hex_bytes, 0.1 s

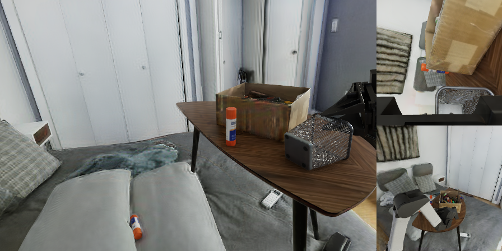R 305 214 487, -87 20 44, 28 95 12, 34. Camera 304, -2 39 92, 100 6 0

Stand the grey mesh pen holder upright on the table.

800800800800800800FFF
